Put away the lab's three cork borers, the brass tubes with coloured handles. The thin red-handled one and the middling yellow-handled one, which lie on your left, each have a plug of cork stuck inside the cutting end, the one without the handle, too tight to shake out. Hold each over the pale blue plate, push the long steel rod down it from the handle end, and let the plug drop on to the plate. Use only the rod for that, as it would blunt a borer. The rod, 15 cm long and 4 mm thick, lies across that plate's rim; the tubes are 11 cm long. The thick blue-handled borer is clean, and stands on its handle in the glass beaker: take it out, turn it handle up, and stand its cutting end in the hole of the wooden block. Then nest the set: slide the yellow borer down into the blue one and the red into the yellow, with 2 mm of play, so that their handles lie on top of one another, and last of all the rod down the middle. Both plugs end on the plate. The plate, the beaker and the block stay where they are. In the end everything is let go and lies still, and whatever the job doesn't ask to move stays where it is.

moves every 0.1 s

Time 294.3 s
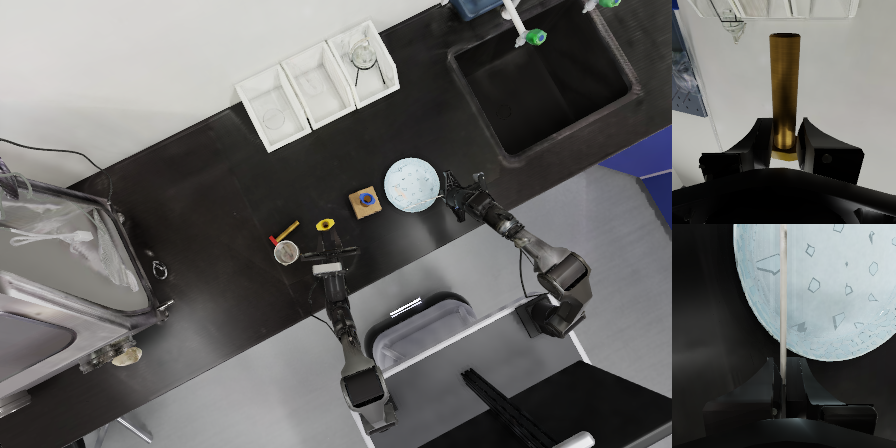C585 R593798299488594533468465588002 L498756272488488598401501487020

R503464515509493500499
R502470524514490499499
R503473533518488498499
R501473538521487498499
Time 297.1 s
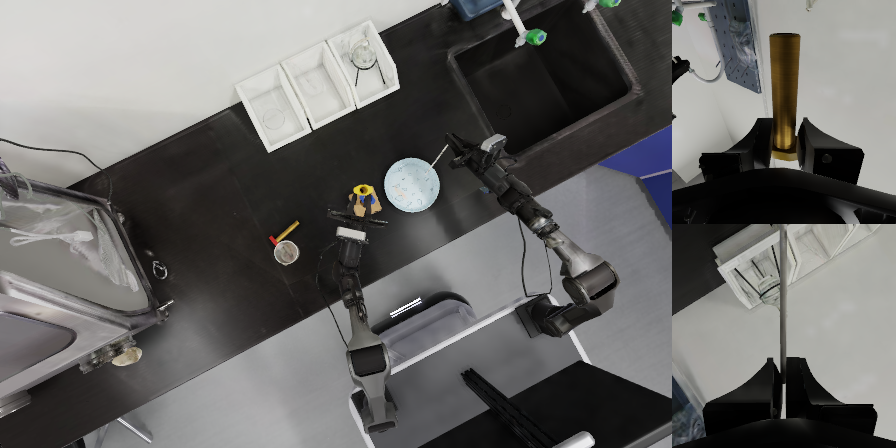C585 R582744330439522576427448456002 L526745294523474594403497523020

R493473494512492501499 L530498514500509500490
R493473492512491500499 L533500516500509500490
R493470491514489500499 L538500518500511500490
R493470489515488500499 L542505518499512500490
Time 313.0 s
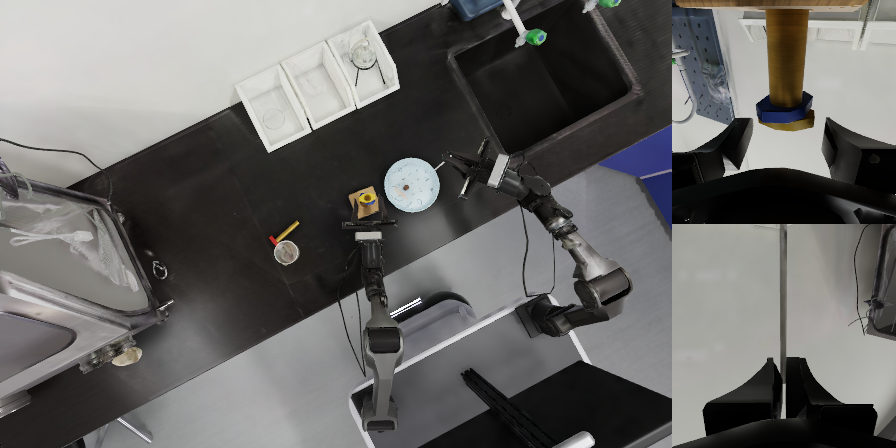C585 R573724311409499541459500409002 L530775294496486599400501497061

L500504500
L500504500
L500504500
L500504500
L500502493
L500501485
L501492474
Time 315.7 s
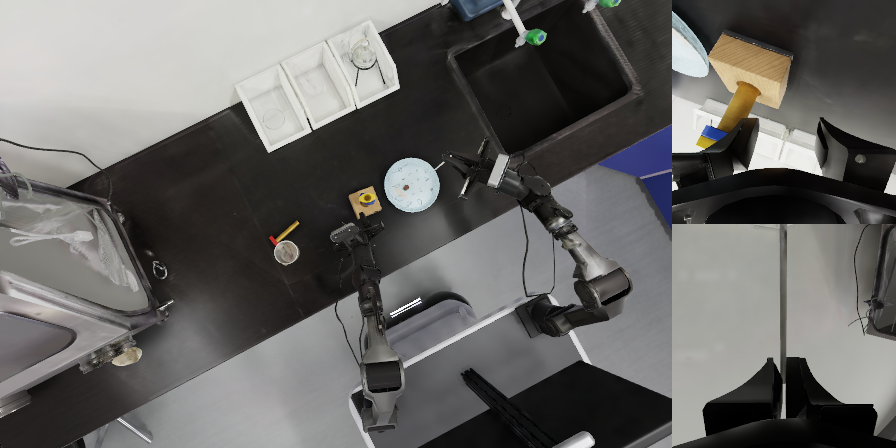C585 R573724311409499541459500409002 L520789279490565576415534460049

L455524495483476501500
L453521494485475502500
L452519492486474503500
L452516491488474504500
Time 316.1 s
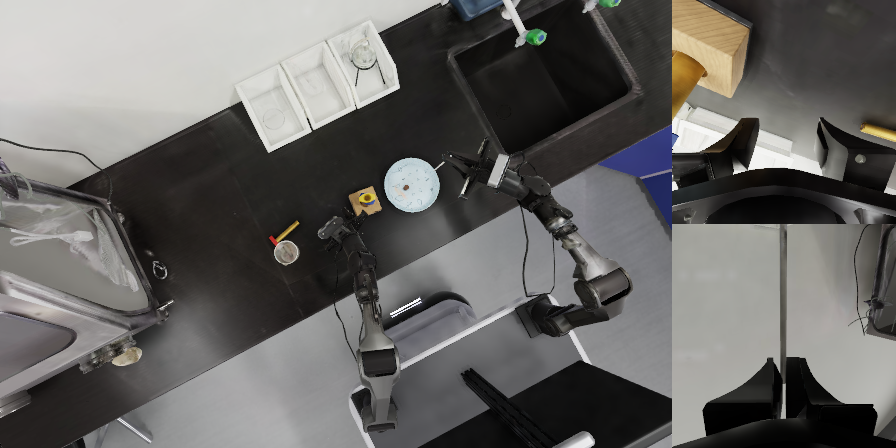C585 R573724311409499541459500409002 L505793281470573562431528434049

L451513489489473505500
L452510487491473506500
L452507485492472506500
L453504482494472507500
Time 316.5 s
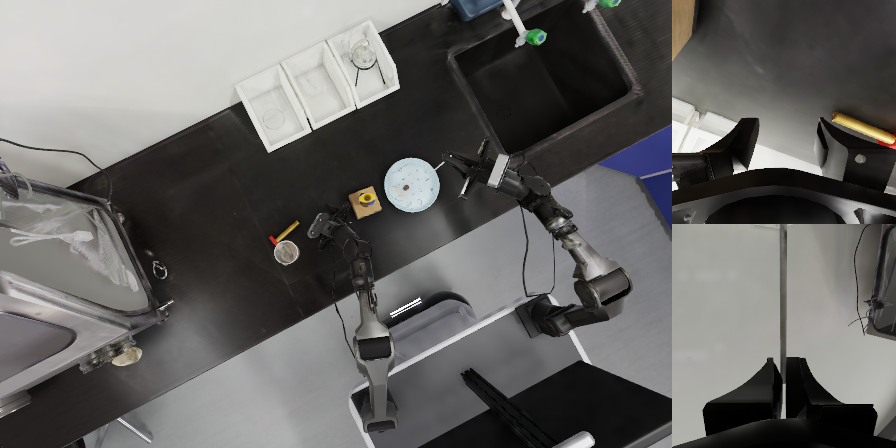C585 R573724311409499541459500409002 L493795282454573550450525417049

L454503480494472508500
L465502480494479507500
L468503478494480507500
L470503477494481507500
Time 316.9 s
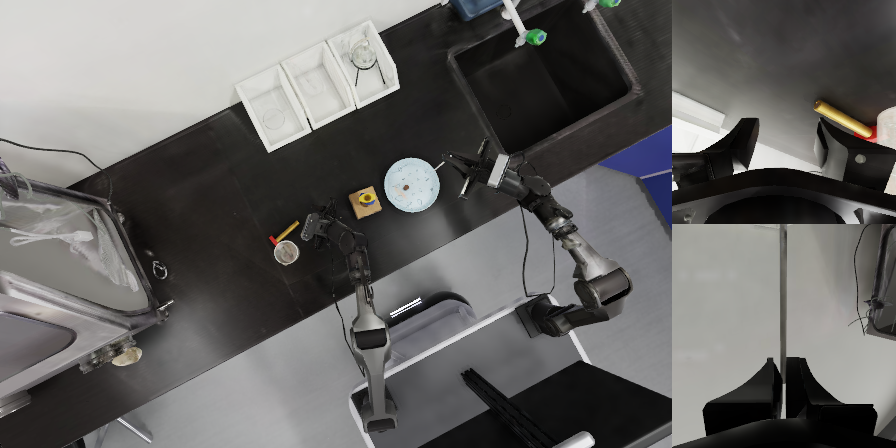C585 R573724311409499541459500409002 L484795282443571541466525409049

L470502477494480508500
L475502478493484507500
L477501477493486507500
L479501476493487507500
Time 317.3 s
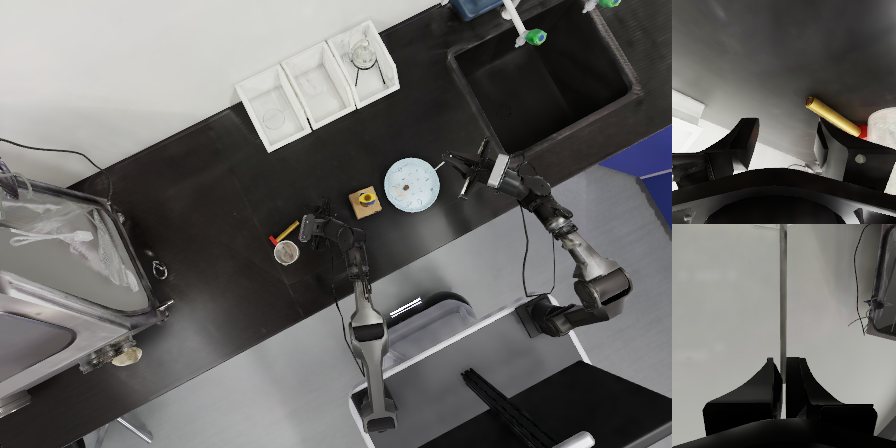C585 R573724311409499541459500409002 L480797281438570535477526406049

L479500476494486507500
L479500476494486507500
L479500476494486507500
L480500476493487508500
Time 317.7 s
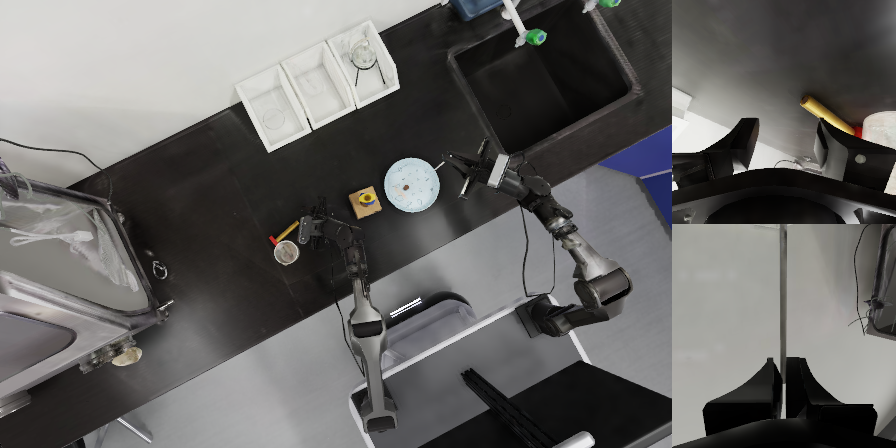C585 R573724311409499541459500409002 L477798280434569531484527405049

L481499476493488507500
L484497477492490507500
L486496478492492506500
L488495479492493506500
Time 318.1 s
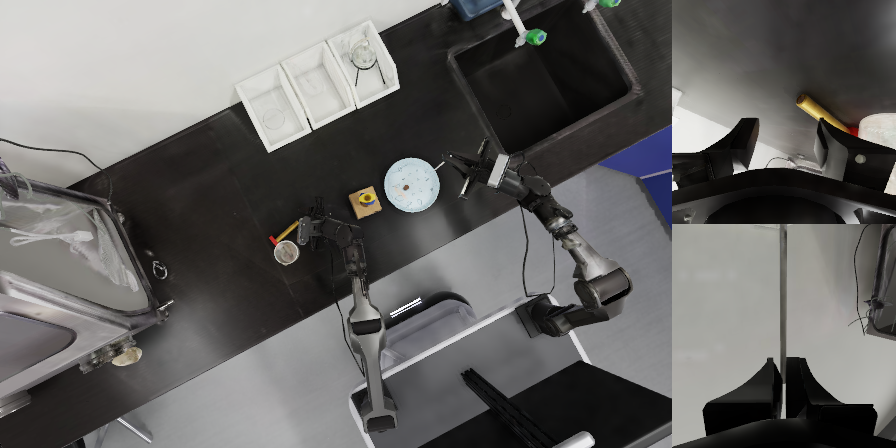C585 R573724311409499541459500409002 L475799280432568529488528405049

L488495479492493506500
L488495479492493506500
L488495479492493506500
L490497481493494505500
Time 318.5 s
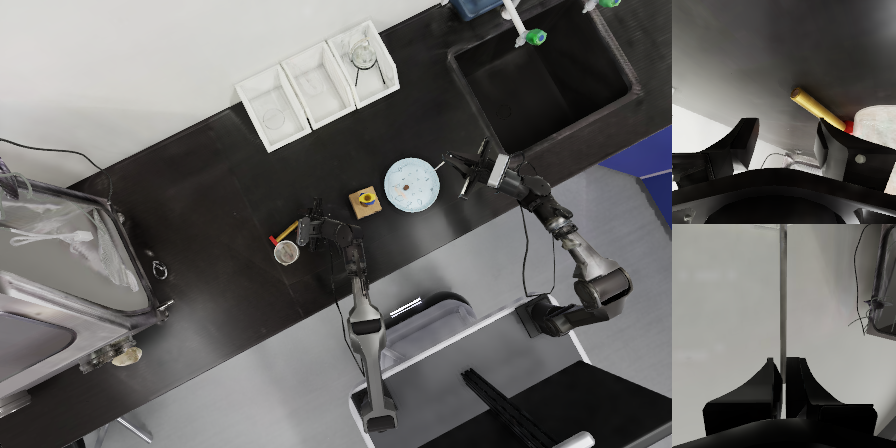C585 R573724311409499541459500409002 L474798278430567525489525404049

L493498485495495504500
L496499489496497502500
L498501492497498501500
L500500496
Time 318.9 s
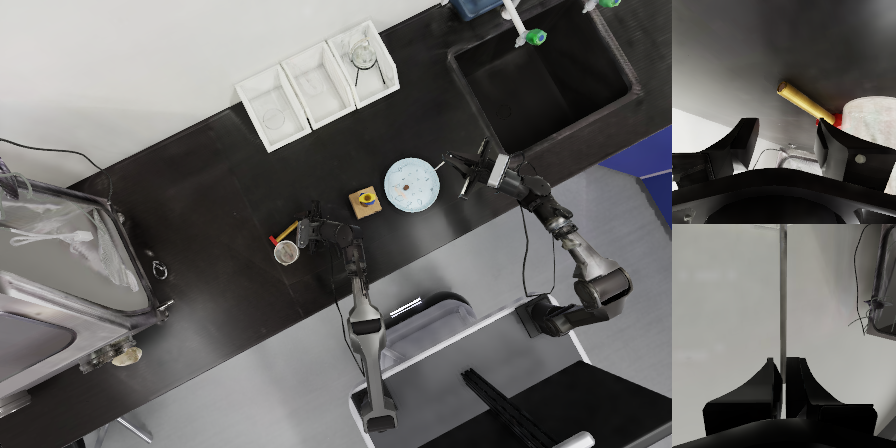C585 R573724311409499541459500409002 L472798275427566521491521403049

L500499498
L500498499
hold
L500498501
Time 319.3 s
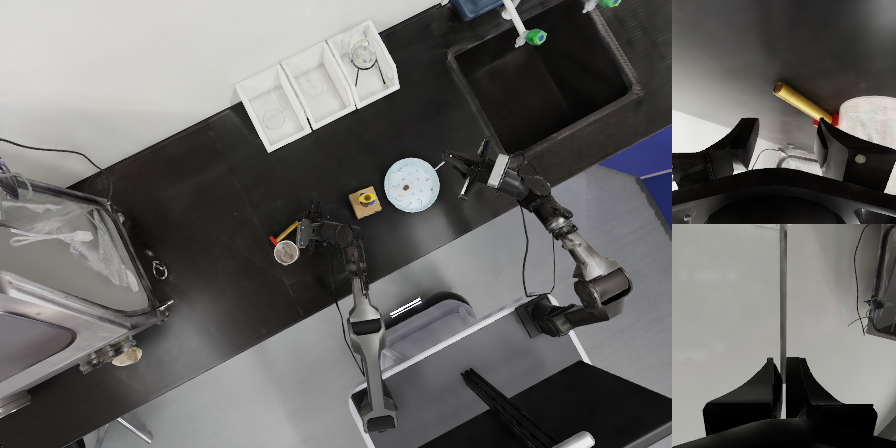C585 R573724311409499541459500409002 L472798274427566520491520402049

L500498501
L500498501
L500498501
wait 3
L499504501
L497508501
L495513502499500500500
L493519502
L493523502
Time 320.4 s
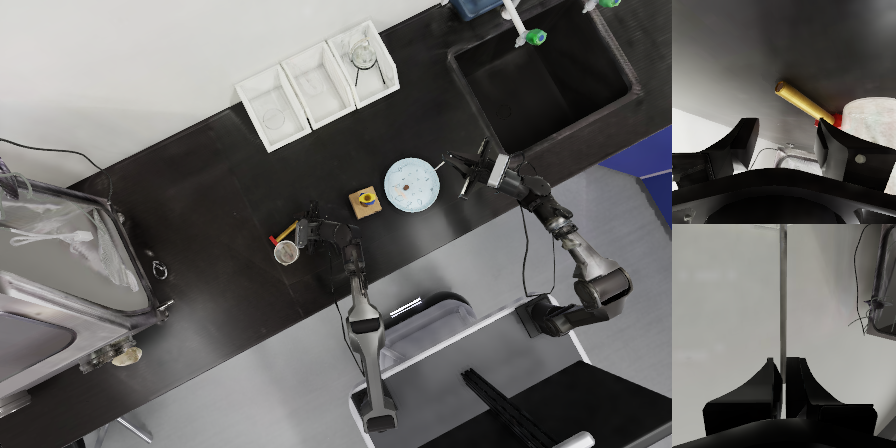C585 R573724311409499541459500409002 L471799275427565520492521403049

L495524501
L496521502
L497518503
L498516503
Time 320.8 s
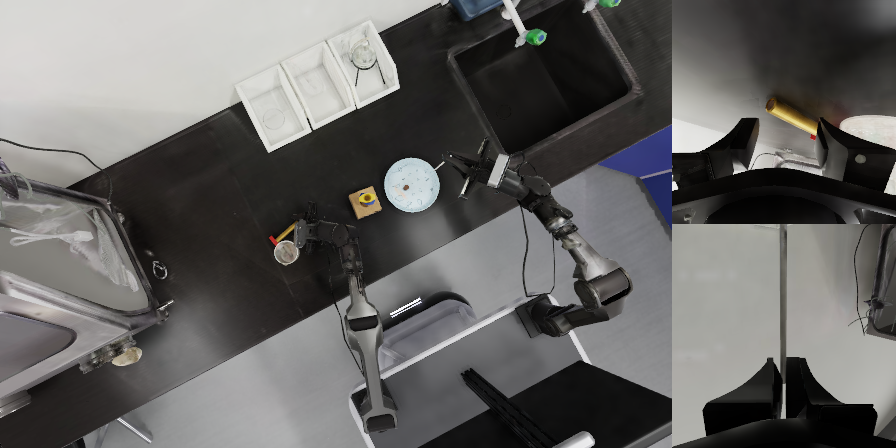C585 R573724311409499541459500409002 L469804274427566519493519402049

L498515502
L499512502
L499510502
L500510501499501500487
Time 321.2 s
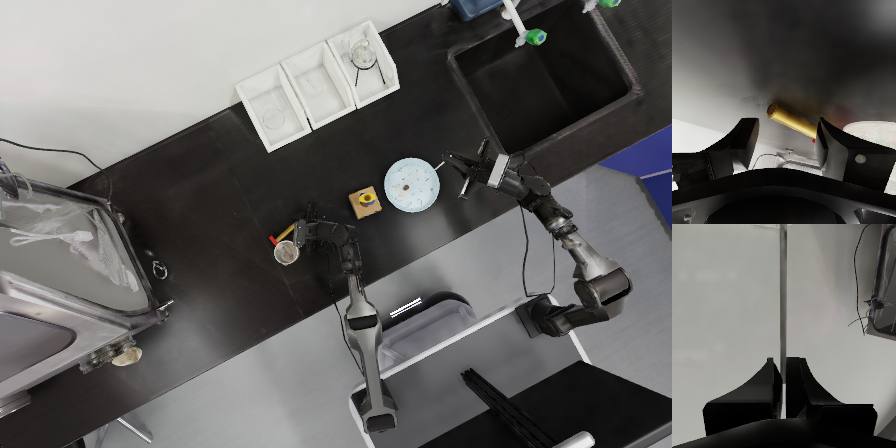C585 R573724311409499541459500409002 L469805275427565519492520402046

L500510501499501500487
L500509501499501499493
L500509501
L501508500
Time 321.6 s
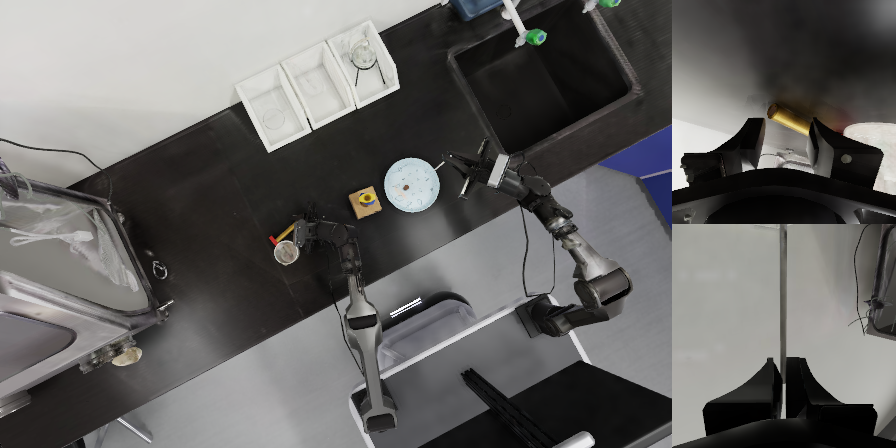C585 R573724311409499541459500409002 L469806275427565519492520402037

L501508500
L501507499499500499487
L501507499499500500487
L501506499499500499493
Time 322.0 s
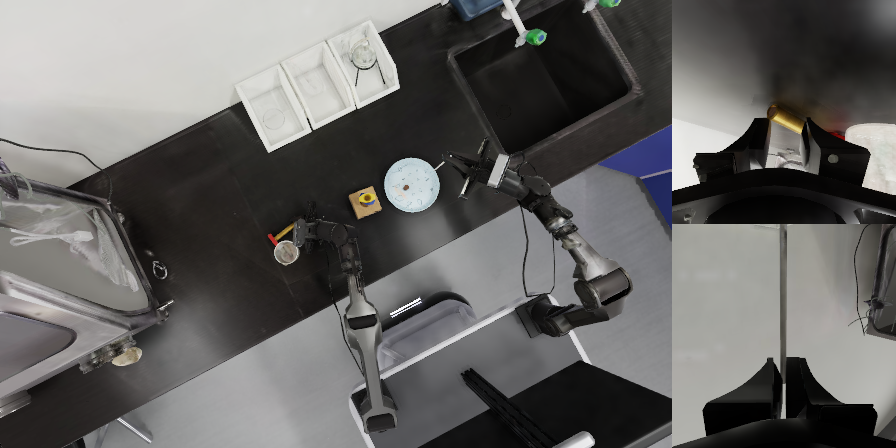C585 R573724311409499541459500409002 L468806276427565520491520402025

L502506498
L501505498
L502505498
L502505498499500499475
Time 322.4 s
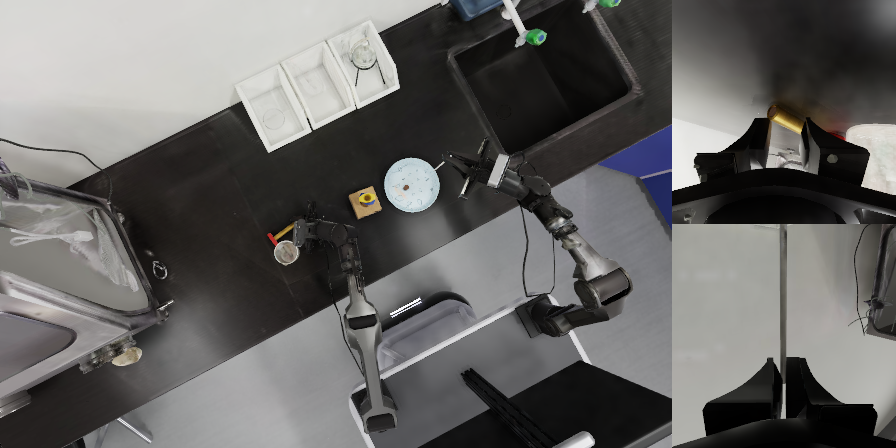C585 R573724311409499541459500409002 L468806276427565520491520402025

L501504499499500499475
L501506497498499499487
L501507496498499499490
L501507496498499499490
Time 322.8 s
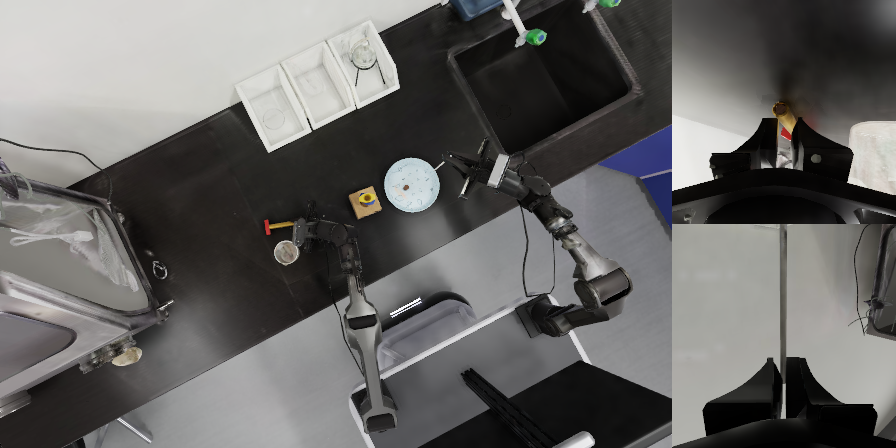C585 R573724311409499541459500409002 L468805276427564521490521403010

L501507496498499499490
L501507496
L501507496
L501504496
L502501496
L503498496
L504494495
L504489495
L505485495
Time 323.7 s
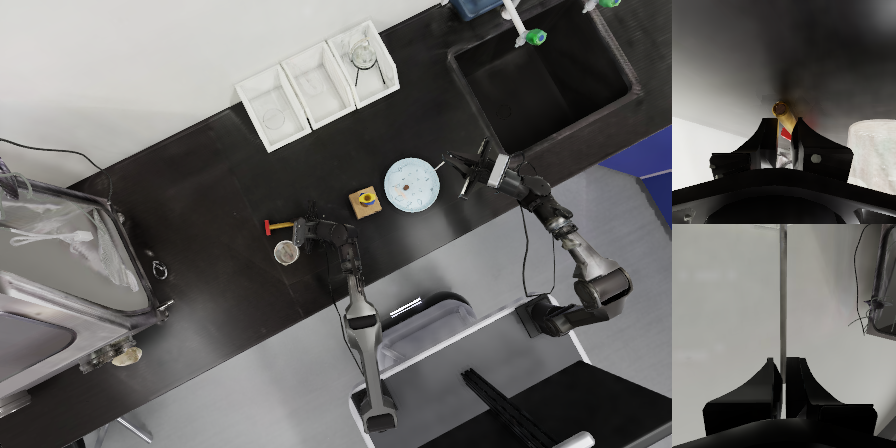C585 R573724311409499541459500409002 L469805276427565520490520402010

L505486496
L504487497
L503487499
L503487500501500501494
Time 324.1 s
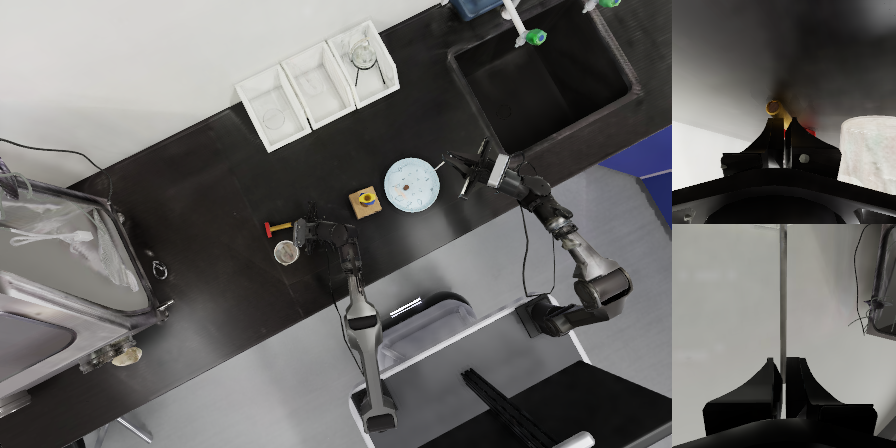C585 R573724311409499541459500409002 L469805274428566518492518402000

L503488501
L502487502
L502487504503500501500
L500487505503500501500
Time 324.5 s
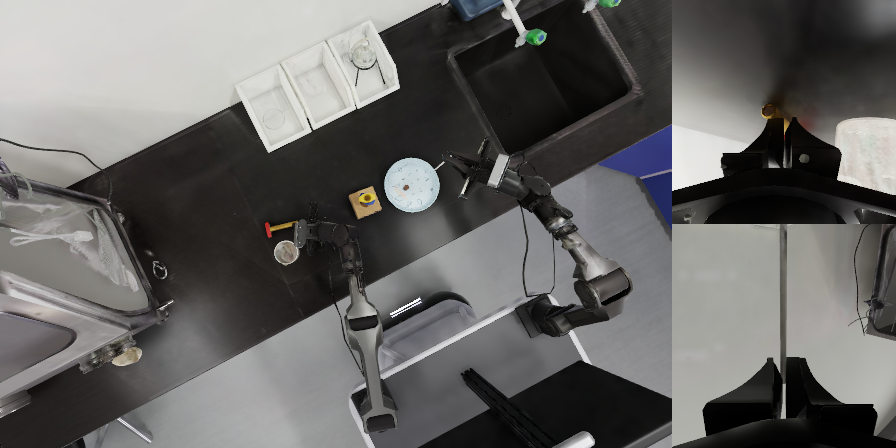C585 R573724311409499541459500409002 L470805274428567517492516402000

L500487504503500502500
L499489503
L498493501
L498496500
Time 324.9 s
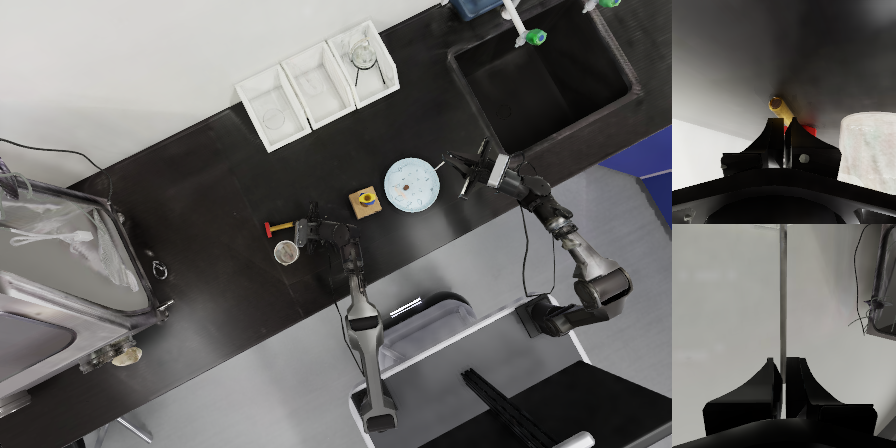C585 R573724311409499541459500409002 L471803275428566519492518402000

L498497500
L498497500
L499498500
hold
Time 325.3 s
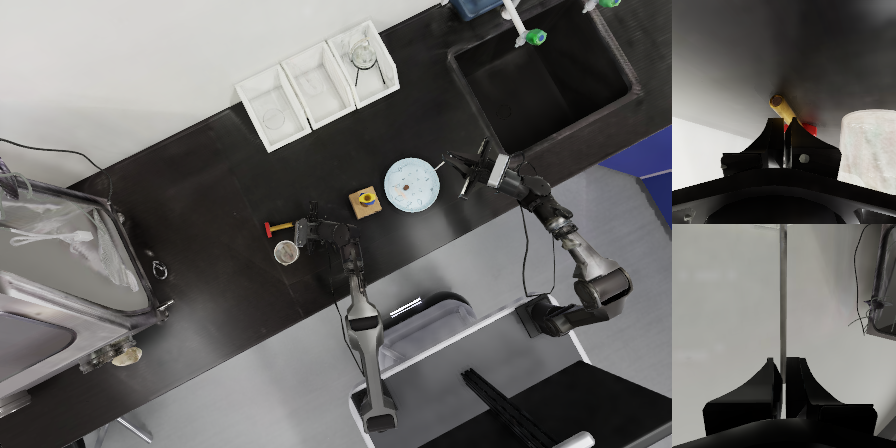C585 R573724311409499541459500409002 L470803275427566519491519402000

hold
hold
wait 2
L500501500500500500537
L500501500500500500537
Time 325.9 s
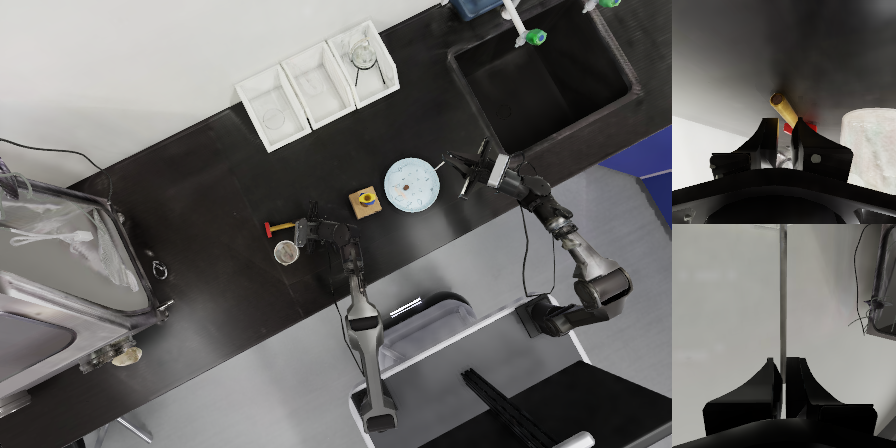C585 R573724311409499541459500409002 L470802275427566519492519402020

L500500500500500500526
L500501500500500499507
hold
hold
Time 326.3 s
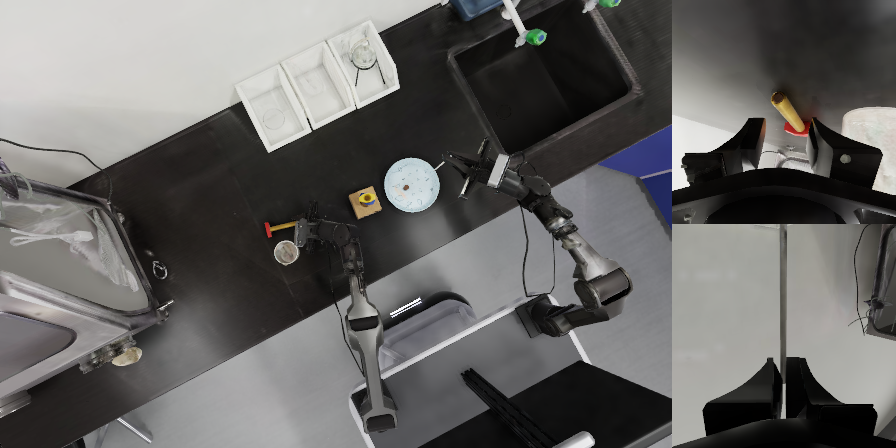C585 R573724311409499541459500409002 L470802275427565519492519402036

hold
L498503500500500500500
L496505501500501501500
L493507503
L492511504500501503500
L492514504499501503500
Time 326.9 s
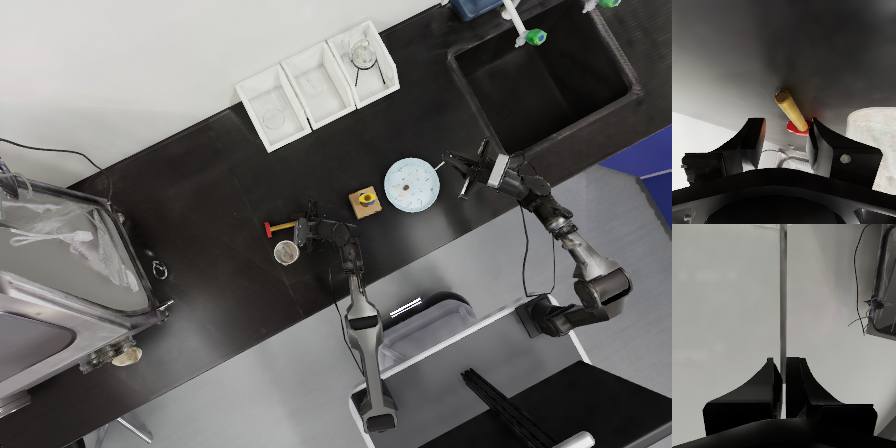C585 R573724311409499541459500409002 L469802276426564520491520402036

L494517503498502502500
L496514501
L497513500
L498513501
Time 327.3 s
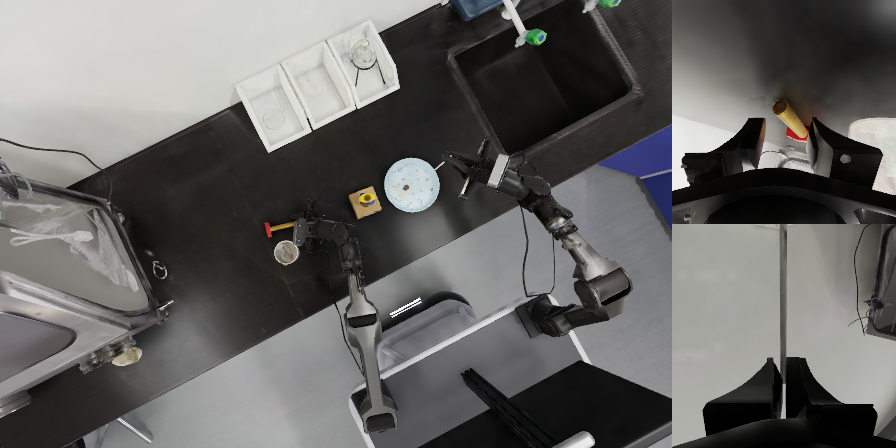C585 R573724311409499541459500409002 L468805276426564520491520402036

L498513500
L499515500
L499515501
L499514500
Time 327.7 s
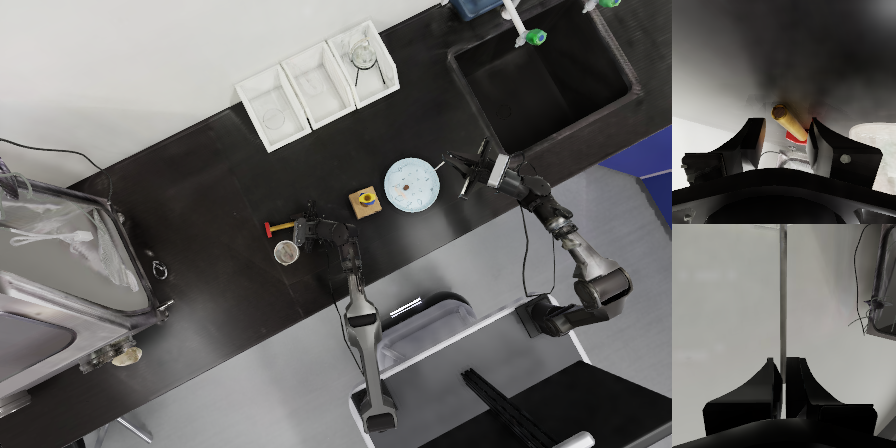C585 R573724311409499541459500409002 L468806276425563520490519402036

L499513500
L499513500
L499513500
L499513500
L500513499
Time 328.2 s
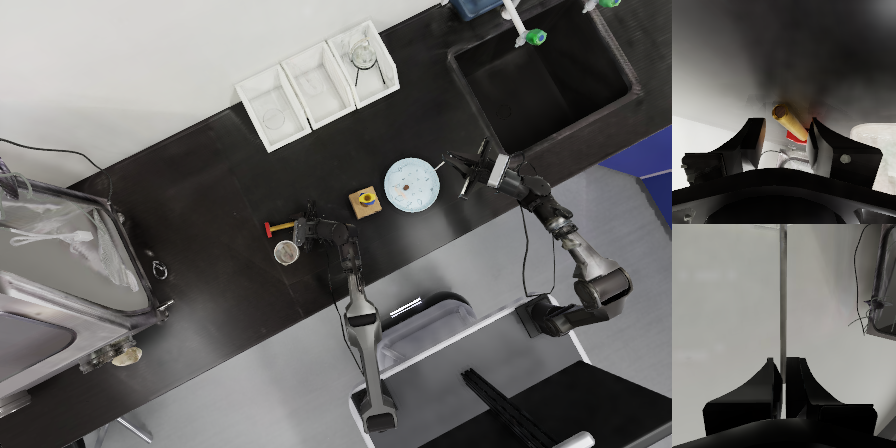C585 R573724311409499541459500409002 L468806277425563520490519402036

L500512499
L500511499
L501511498
L501510498
L501509498
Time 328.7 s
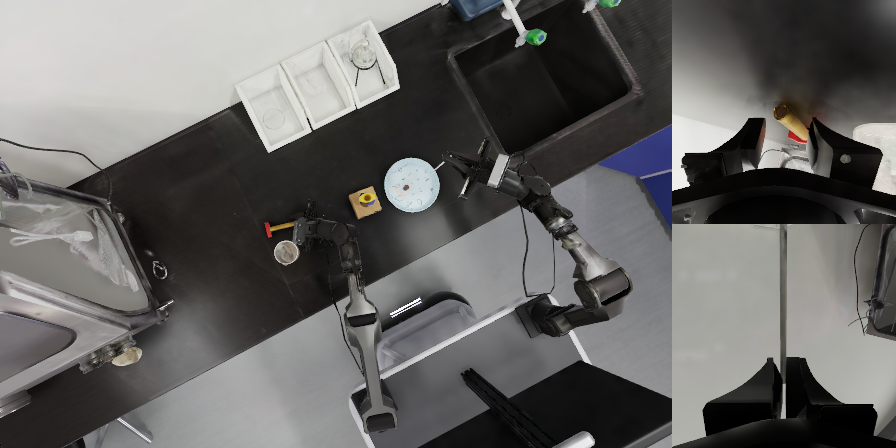C585 R573724311409499541459500409002 L468806277424562521489519403036

L501509498499500499487
L501509498499500499487
L501508499500499499492
L502507500
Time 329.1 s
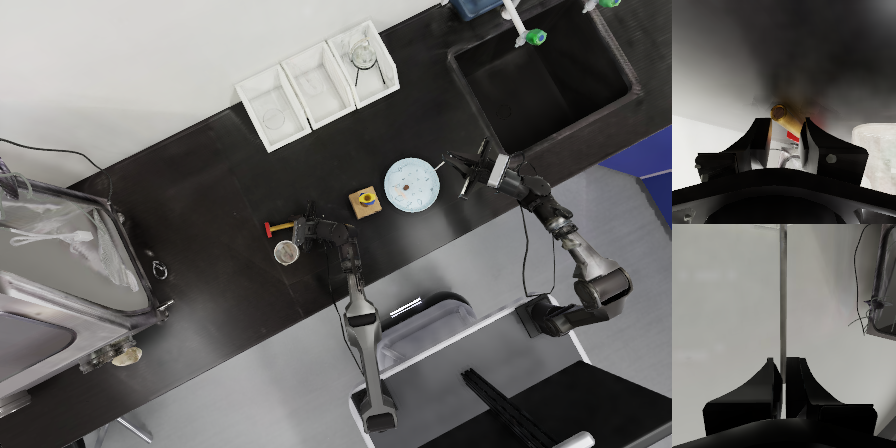C585 R573724311409499541459500409002 L467806277424561521489519402024

L503507500
L503507500
L503507499
L503506499500500498487
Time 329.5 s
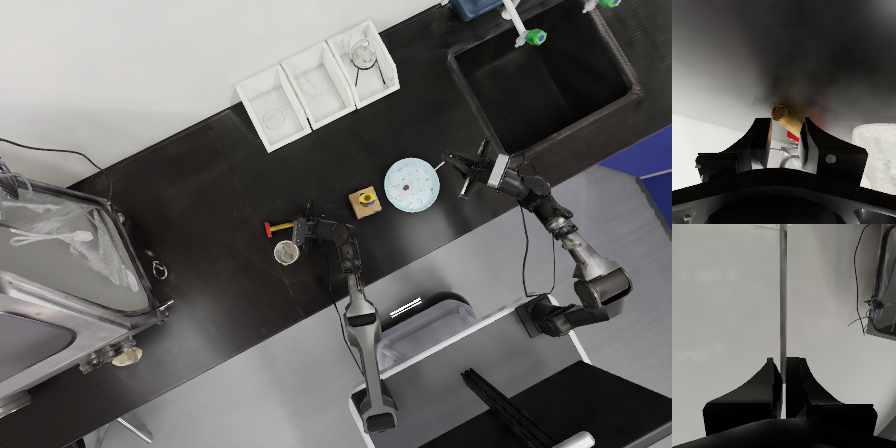C585 R573724311409499541459500409002 L467806277424561520489519402020

L503507500500500498487
L503506500500500498493
L503506499
L503506499
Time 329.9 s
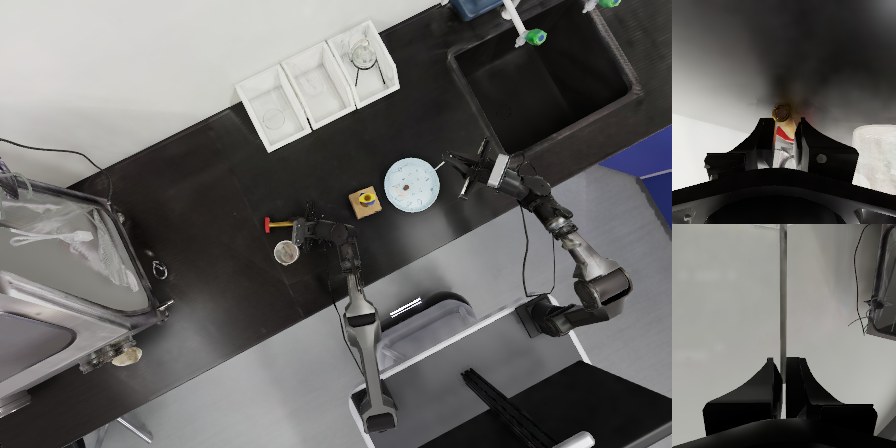C585 R573724311409499541459500409002 L467806277424561521489520403015

L503506499
L503506499499500498506
L503506499
L504506499
L504506499
L504506499
L503506499
L503506499
L503506499
L503505499
L504506499
L509505500
L513504501498500499500
L520503500497501499500
L529502500497501499500
L540503500496502498500
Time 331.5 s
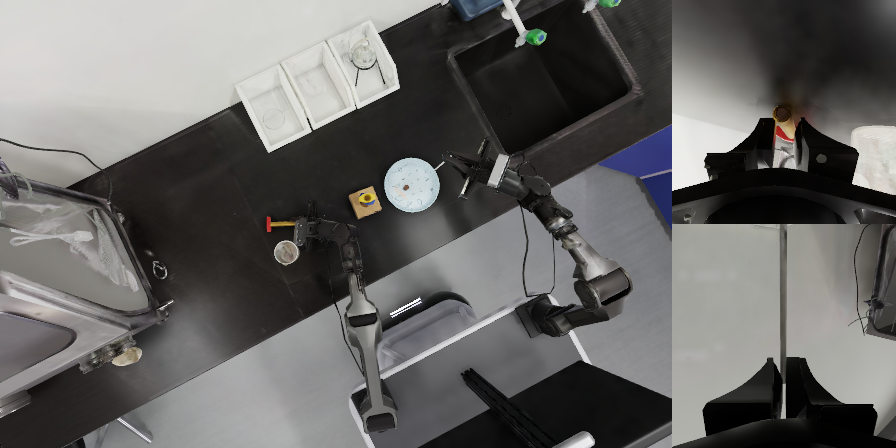C585 R573724311409499541459500409002 L469806277424561521489519403015

L548503498495503499500
L550503494494504499500
L548503490493504499500
L544503485493505500500
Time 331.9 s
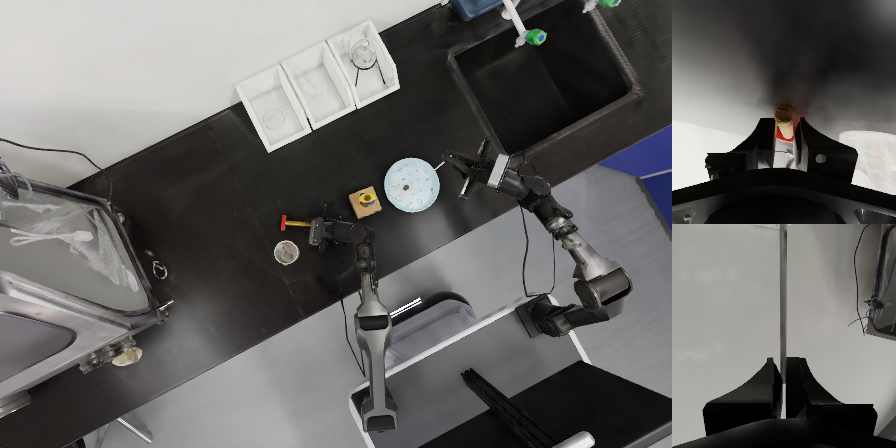C585 R573724311409499541459500409002 L482806275425563521485515402014

L540502481493506500500
L538503478494506500500
L536502477494505501500
L533502478494505501500
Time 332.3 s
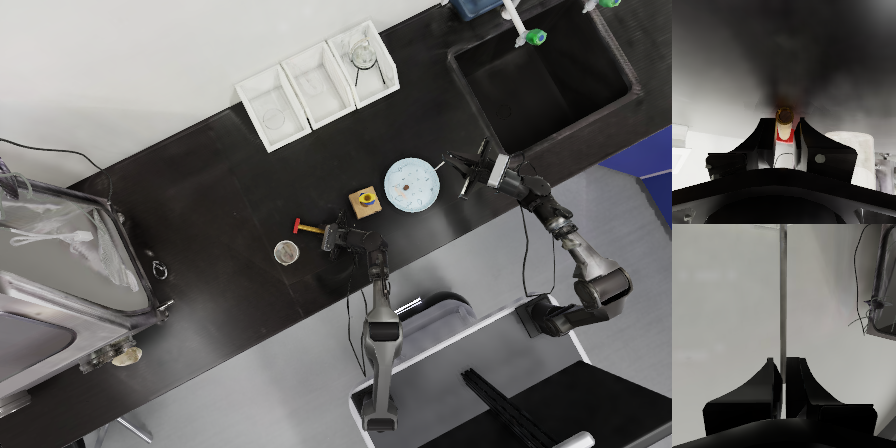C585 R573724311409499541459500409002 L491807270426563523478510403014

L530502478494504501500
L527502479494503501500
L524501480495503501500
L517501485496501501517
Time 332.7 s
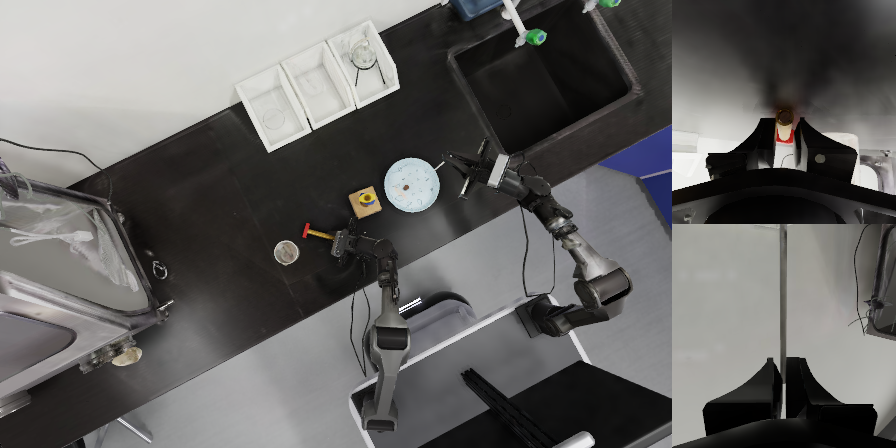C585 R573724311409499541459500409002 L499807265427564525472506404014

L510501490497500501517
L505501492497499501511
L502501491497498501500
L502501490497497501500
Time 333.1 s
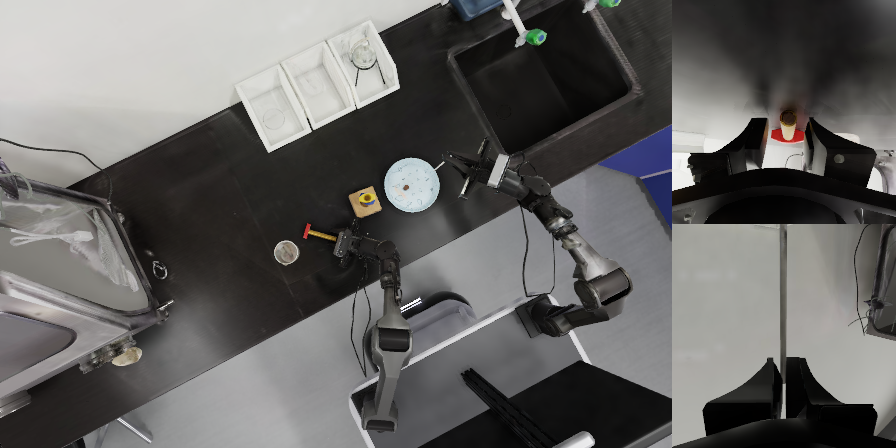C585 R573724311409499541459500409002 L501807265428564527470506405031

L502501490497497501500
L501501490497497501500
L502495490497497501500
L503490490497497501500
L500484489497498498500
L497479489497498494500
L492478492497499488500
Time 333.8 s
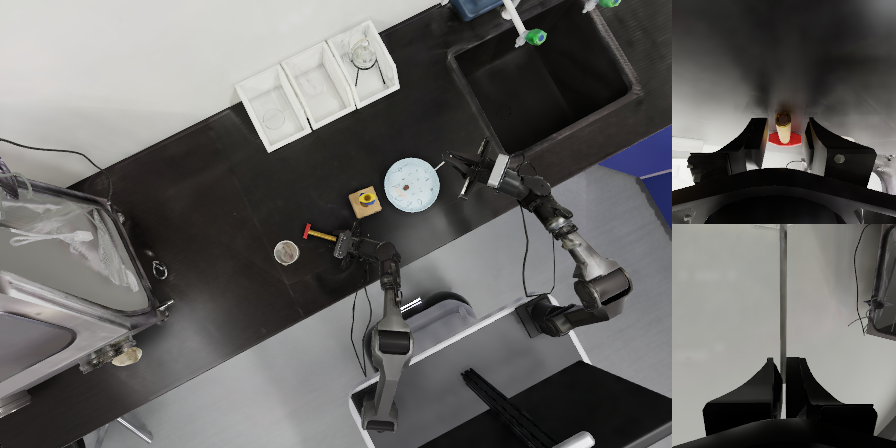C585 R573724311409499541459500409002 L502807264431568525470505405031

L487477496498501484500
L483476499499502481500
L483476503500503480500
L485476505501504479500
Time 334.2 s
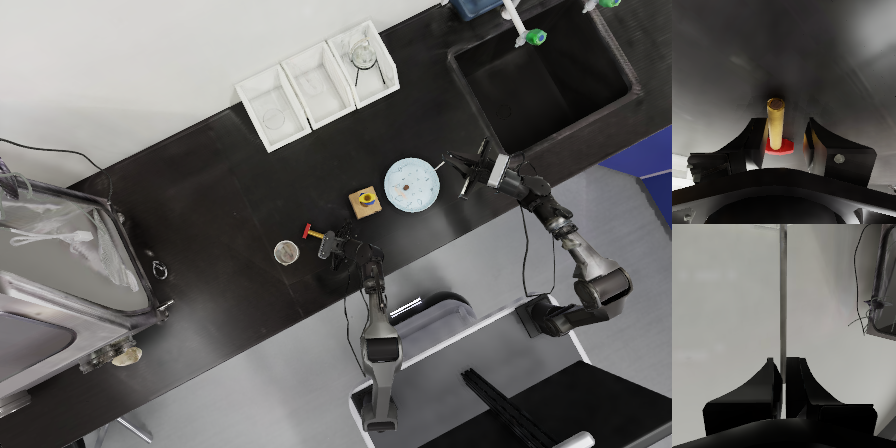C585 R573724311409499541459500409002 L497806262450584522471508405031

L487475507502504478500
L493476507503504485500
L495476508503504486500
L496477508503503487500
